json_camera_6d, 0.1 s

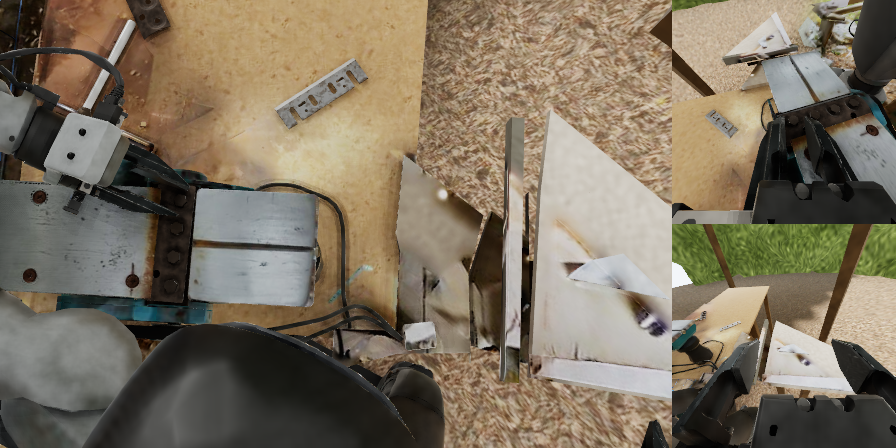R 281 161 511, 4 -91 42, 100 6 3, 80. L -149 -25 620, 81 39 43, -37 92 -14, 21. Camera 761, 0 -16 -99
{"right": {"position": [0.281, 0.161, 0.511], "rotation": [0.051, -0.413, -0.909, 0.998, 0.060, 0.029], "gripper": 0.080}, "left": {"position": [-0.149, -0.025, 0.620], "rotation": [0.453, 0.042, -0.891, -0.368, 0.919, -0.144], "gripper": 0.021}}

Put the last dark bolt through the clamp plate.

{"right": {"position": [0.281, 0.161, 0.511], "rotation": [0.051, -0.414, -0.909, 0.998, 0.060, 0.029], "gripper": 0.080}, "left": {"position": [-0.149, -0.025, 0.620], "rotation": [0.453, 0.041, -0.890, -0.368, 0.919, -0.144], "gripper": 0.026}}
